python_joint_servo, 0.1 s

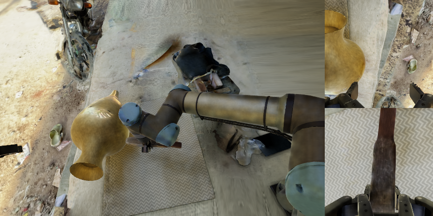R joints 136 -68 85 -111 -97 -23, 369 66 185, 11 -4 -99, -94 33 -12, 39. L joints 73 -127 113 -105 -83 -14, 372 538 424, 49 -1 -87, 1 100 -1, 87. Camera -9 -1 925, 60 -4 -80, -25 -96 -14
right.servo_j([2.381, -1.183, 1.491, -1.938, -1.689, -0.408])
right.gripper.move(0.039)
left.servo_j([1.275, -2.220, 1.968, -1.826, -1.445, -0.240])
left.gripper.move(0.087)

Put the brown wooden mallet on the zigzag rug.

right.servo_j([2.493, -1.114, 1.643, -2.086, -1.677, -0.247])
right.gripper.move(0.000)
